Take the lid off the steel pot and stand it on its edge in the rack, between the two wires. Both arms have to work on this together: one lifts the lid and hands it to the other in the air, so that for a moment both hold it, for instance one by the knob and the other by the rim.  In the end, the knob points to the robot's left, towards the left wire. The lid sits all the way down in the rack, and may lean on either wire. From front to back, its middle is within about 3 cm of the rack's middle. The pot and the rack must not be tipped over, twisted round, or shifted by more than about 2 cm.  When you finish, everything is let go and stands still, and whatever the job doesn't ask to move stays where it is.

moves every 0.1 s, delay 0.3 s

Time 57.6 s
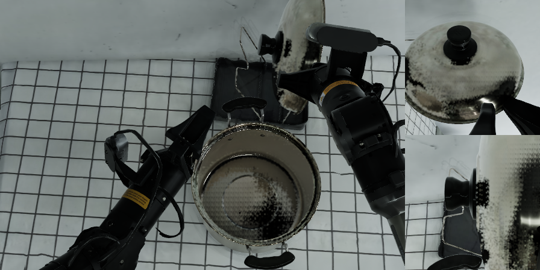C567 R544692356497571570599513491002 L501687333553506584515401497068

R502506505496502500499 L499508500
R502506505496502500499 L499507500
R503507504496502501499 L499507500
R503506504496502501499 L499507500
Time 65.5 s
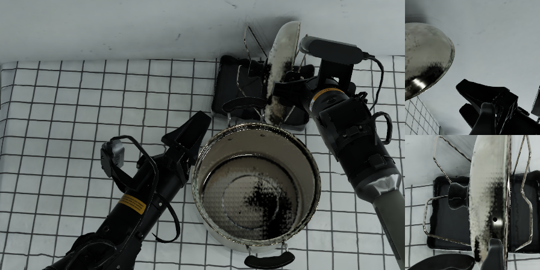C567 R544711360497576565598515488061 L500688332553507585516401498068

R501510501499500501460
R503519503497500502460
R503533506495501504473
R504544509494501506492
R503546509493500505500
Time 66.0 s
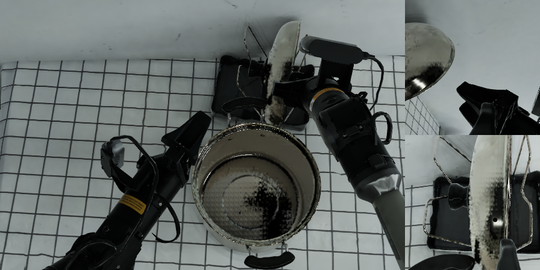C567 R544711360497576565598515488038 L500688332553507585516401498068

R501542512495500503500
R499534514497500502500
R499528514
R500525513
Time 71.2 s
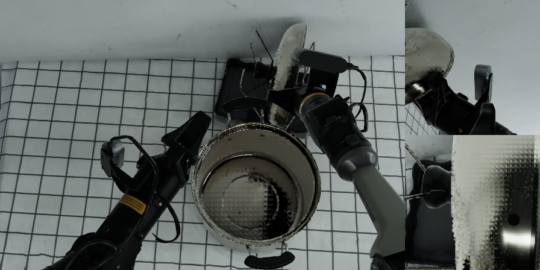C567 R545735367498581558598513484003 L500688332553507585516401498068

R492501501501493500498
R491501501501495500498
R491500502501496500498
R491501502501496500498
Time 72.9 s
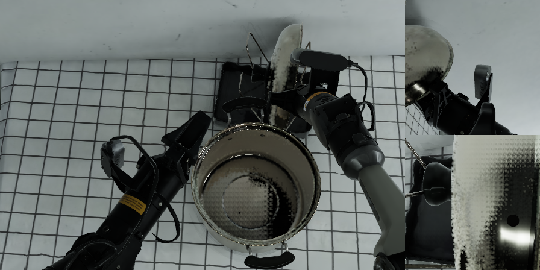C567 R545735366494582557599513492003 L500688332553507585516401498068

R501499502501500501514
R502499502501500501508
R502499501
R503498501
R504498500500503502500
R503498500
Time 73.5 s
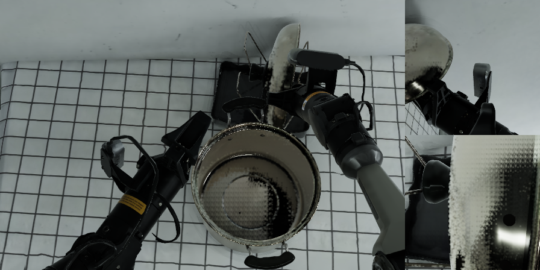C567 R544736367493582557599512494011 L500688332553507585516401498068

R503498500
R504494497500502505500
R504489493501501508500
R505474482501500508500
R508459474502500506500
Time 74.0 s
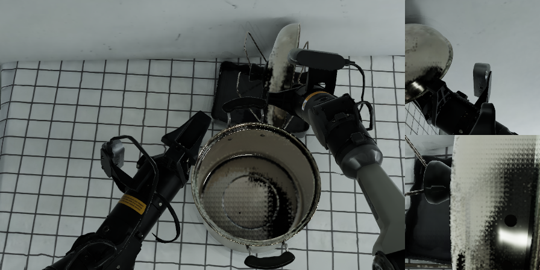C567 R544736367492582557599514493010 L500688332553507585516401498068

R509450468502500502526
R510450465501500500526
R508468474499500499515
R506484485
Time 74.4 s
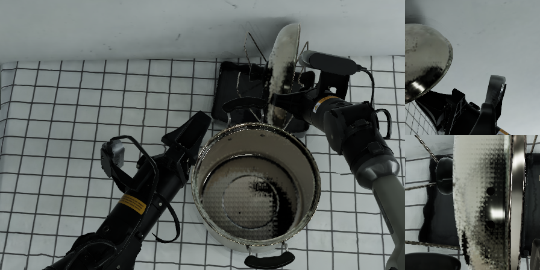C567 R545728361486580558597523492016 L500688332553507585516401498068

R505496493
R504498496
R504497497
R504497497
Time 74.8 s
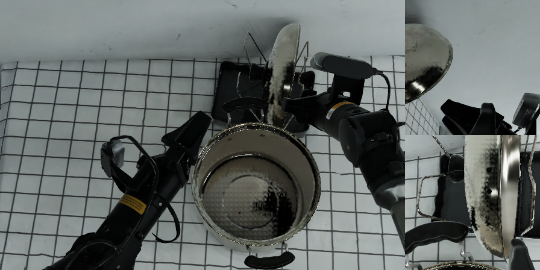C567 R546718355485580558597523493036 L500688332553507585516401498068

R503497498
R502497499
R502498500
R501498501
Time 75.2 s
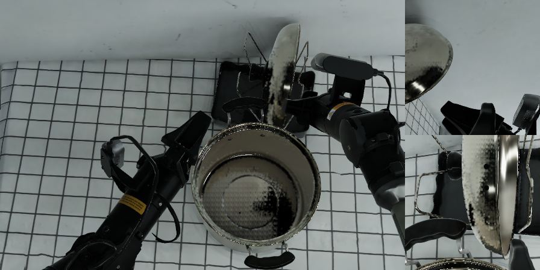C567 R547718354485580558597523492036 L500688332553507585516401498068

R501498501
hold
hold
hold
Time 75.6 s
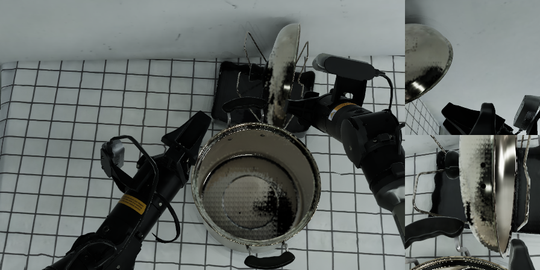C567 R547718354486581557597523492036 L500688332553507585516401498068

hold
hold
hold
hold
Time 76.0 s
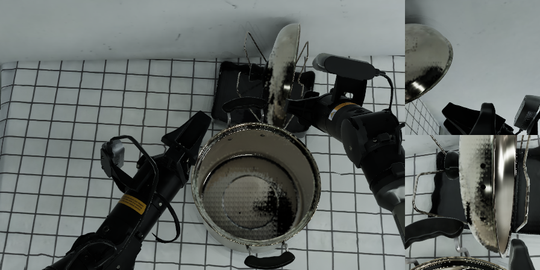C567 R547718354486581557597523492036 L500688332553507585516401498068

hold
hold
hold
hold
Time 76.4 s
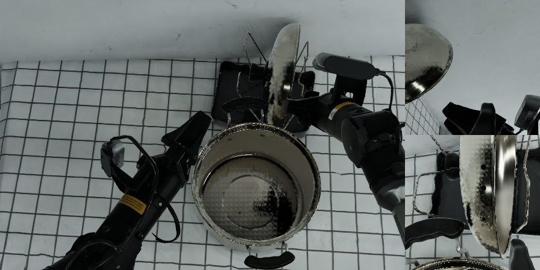C567 R547718354486581558597523492036 L500688332553507585516401498068

hold
hold
hold
hold
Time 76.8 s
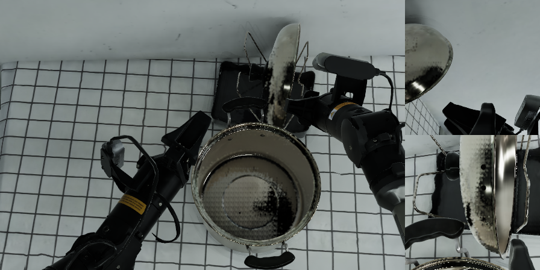C567 R547718354486581558597523492036 L500688332553507585516401498068

done
